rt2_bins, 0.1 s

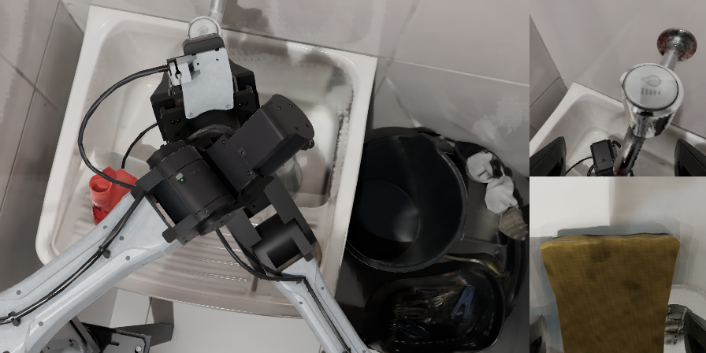R 379 137 -226, 11 8 -99, 63 -77 1, 86. L 363 94 292, 77 40 -49, 44 -90 -3, 69. Camera 111 -35 1073, 18 4 -98, 19 -98 0

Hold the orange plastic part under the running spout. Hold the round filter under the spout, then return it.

0 132 124 140 125 117 130 31 120 136 125 123 133 111 74
